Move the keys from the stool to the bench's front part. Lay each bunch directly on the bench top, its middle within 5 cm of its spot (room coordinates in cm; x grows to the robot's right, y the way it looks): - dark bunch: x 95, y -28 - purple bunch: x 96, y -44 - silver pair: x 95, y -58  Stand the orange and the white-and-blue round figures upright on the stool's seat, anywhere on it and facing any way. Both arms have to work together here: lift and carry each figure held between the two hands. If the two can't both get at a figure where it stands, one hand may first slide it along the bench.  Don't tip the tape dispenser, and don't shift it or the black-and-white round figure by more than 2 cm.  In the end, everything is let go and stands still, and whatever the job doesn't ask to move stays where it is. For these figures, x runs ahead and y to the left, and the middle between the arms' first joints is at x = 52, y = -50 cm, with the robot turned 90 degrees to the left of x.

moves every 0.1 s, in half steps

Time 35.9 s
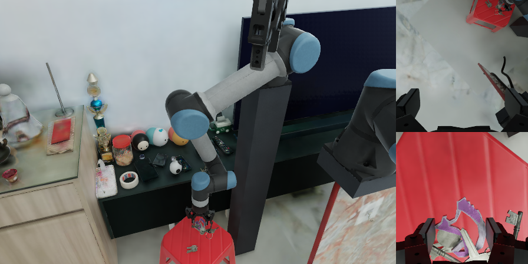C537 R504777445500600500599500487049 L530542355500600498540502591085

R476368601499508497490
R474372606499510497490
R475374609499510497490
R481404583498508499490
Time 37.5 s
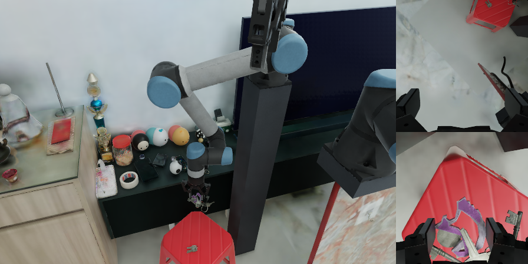C537 R499755463501600499598499481049 L530542355500600498540502591085

R489504545503492499490
R487504566503490499490
R487506586503488499490
R490506603502486496490
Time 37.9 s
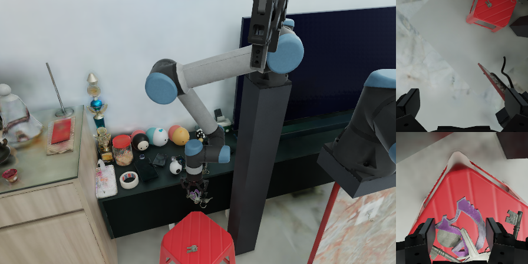C537 R497755470501600500599499485049 L530542355500600498540502591085

R497508618502482494490
R504508631502480494490
R512508643501478494490
R523508649501478492490
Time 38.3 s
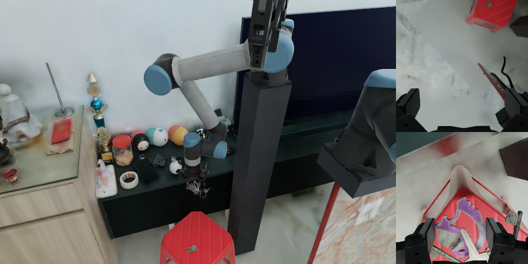C537 R496756486503600501600497493049 L530542355500600498540502591085

R534508654500476491490
R544510654498476490490
R555510655498474490490
R566508650495474491490
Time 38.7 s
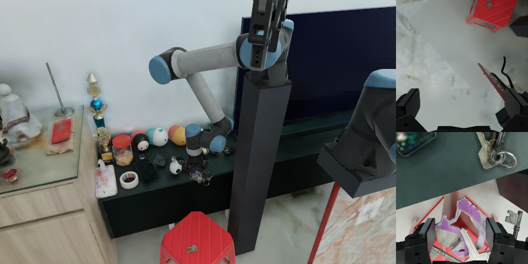C537 R500757505506600501600494503049 L530542355500600498540502591085

R577508644493472491490
R585508635492472492490
R593508623491474492490
R598506612490474493490
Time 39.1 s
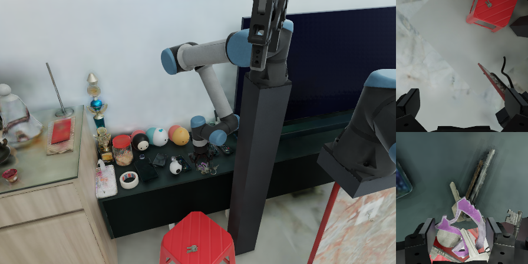C537 R508758523509600499598491515049 L530542355500600498540502591085

R600506600490476493490
R600506587489476495490
R599504573489478495490
R594504560489480495490
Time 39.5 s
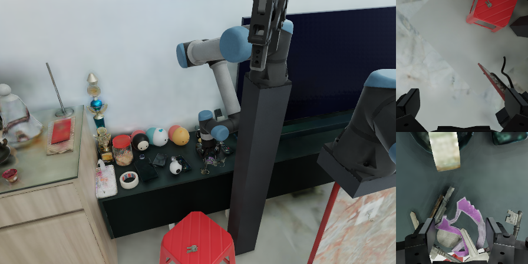C537 R520758535512599496596490525049 L530542355500600498540502591085

R586504548490482498490
R577504538490484498490
R566504529492486499490
R553502519492488499490
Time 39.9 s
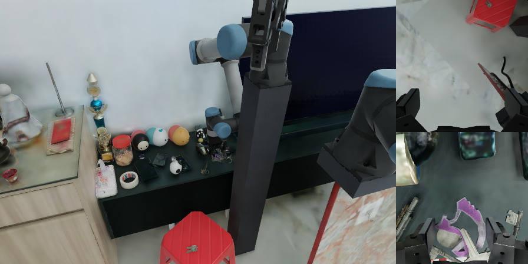C537 R529758541513599494594490532049 L530542355500600498540502591085

R539502510494492499490
R527502503496496498490
R516502498
R511502494
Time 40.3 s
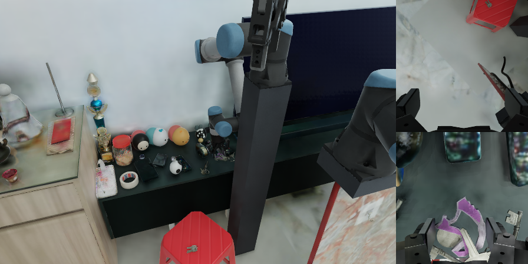C537 R532758543513599492593490534049 L530542355500600498540502591085

R508502492
R506502492
R503502493
R502502494
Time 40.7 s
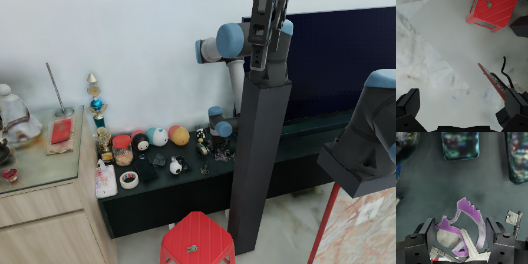C537 R533758542513599492593490534049 L530542355500600498540502591085

hold
hold
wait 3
R499512502
R499524502
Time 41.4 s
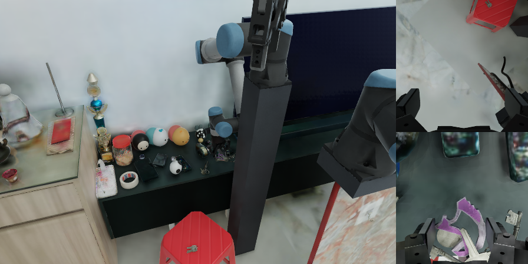C537 R533759542514599492593490534049 L530542355500600498540502591085

R499534502
R499536502
R499538502
R499538502
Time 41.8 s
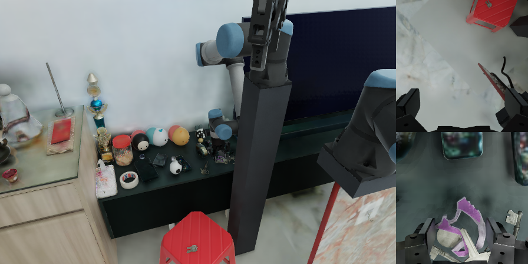C537 R533763542514599492593490534049 L530542355500600498540502591085

R499534502
R499530502
R499524502
R499518502
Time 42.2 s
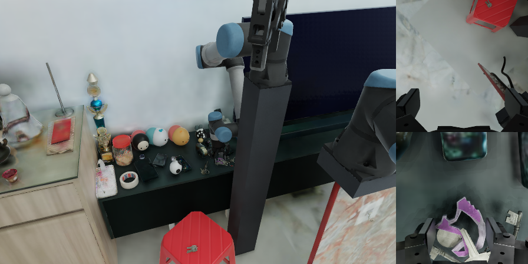C537 R533767542514599492593490534049 L530542355500600498540502591085

R499512502
R499508502
R499504502500500500514
R499502502500500500511
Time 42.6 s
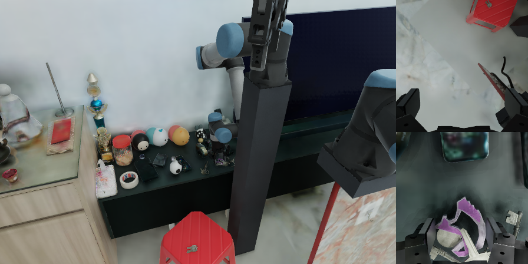C537 R533768542514599492593490534049 L530542355500600498540502591085

R499502502500500500511
R500500500500500500511
R500500500500500500511
hold
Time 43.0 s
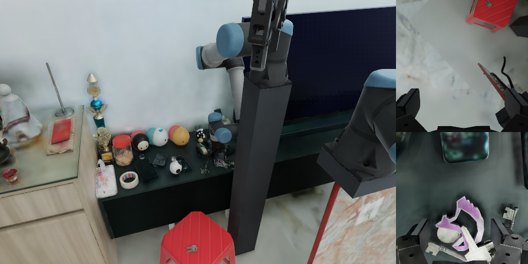C537 R533768542514599492593490534060 L530542355500600498540502591085

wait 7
R500494500
R500488500
R500472500
R499458502
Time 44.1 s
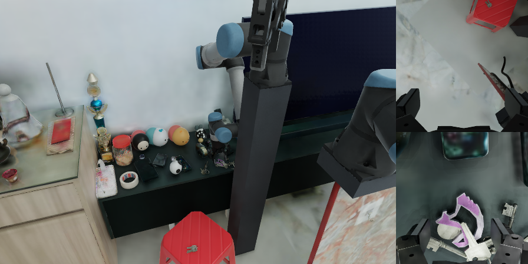C537 R533767541514599491593490534060 L530542355500600498540502591085

R486426498501492503500
R473398493501486503500
R449382482500474504488
R431374474500466504488
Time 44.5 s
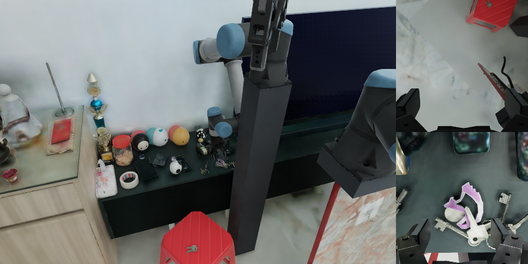C537 R530756540513599492592491539060 L530542355500600498540502591085

R417374466500458504488
R407374462502454505490
R403376458502452505500
R399376456501452507500
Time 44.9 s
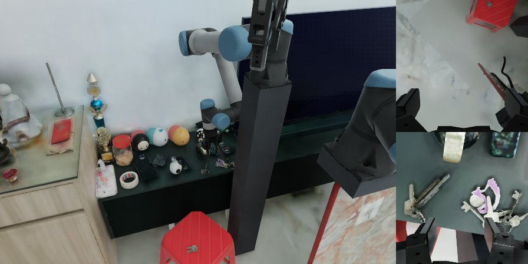C537 R520741535513599494583492555048 L530542355500600498540502591085

R423406467502464505500
R446434479500474504500
R468462488501486503500
R483480495500492500500
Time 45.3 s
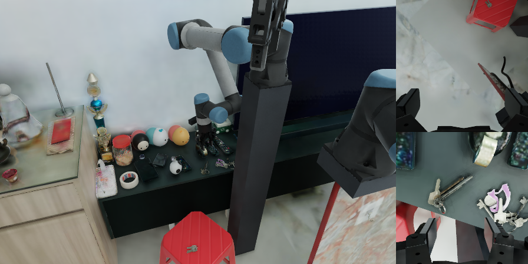C537 R513732532512599496576494565048 L530542355500600498540502591085

R489490500
R493494501
R497496503
hold
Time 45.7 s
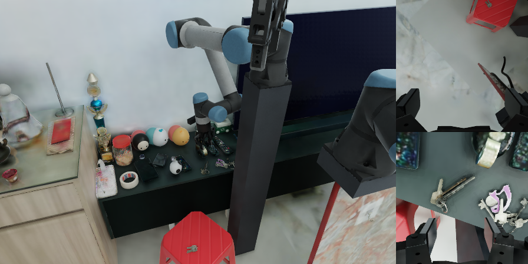C537 R512731531512599496575494566048 L530542355500600498540502591085

hold
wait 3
R497506497
R486518487501494503500
R470536474501488503500
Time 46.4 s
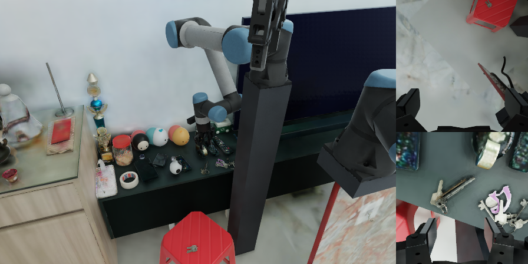C537 R511732531512599497574493567048 L530542355500600498540502591085

R450558454501478503500
R430580430501468503500
R413600404500460504500
R401618376502452505500
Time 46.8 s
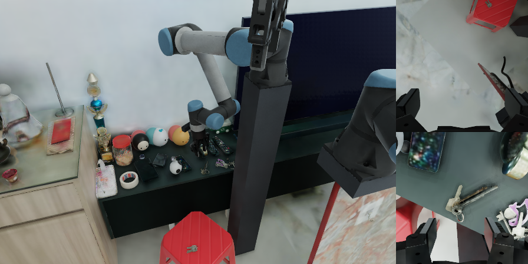C537 R503740525511599499566494575048 L530542355500600498540502591085

R395632345501446507500
R397642316501440507500
R424612349499452506500
R433616327499448506500
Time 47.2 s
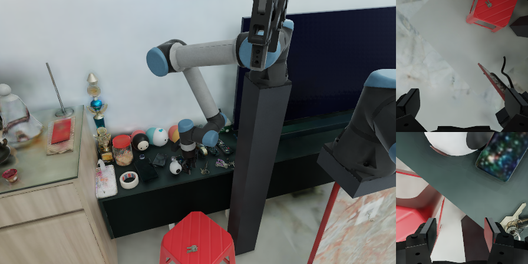C537 R491755506508600502548495588048 L530542355500600498540502591085

R445618304498446506500
R457628272498440506500
R473602312498452504500
R489604295498450504500
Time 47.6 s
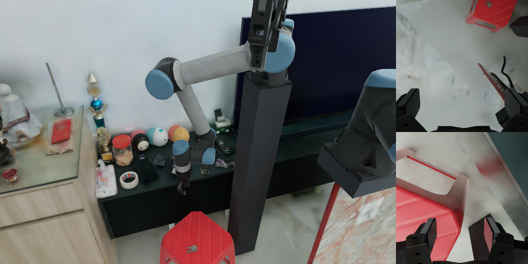C537 R484769483505600503527496596048 L530542355500600498540502591085

R509604284498448506500
R527608266496444505500
R529584312497456503500
R545582310497456503500
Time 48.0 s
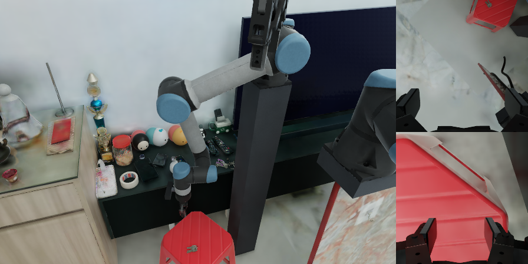C537 R485780458502600502506498600048 L530542355500600498540502591085

R559576319497456503500
R572574320497456503500
R577568333497460503500
R575558358497466501500
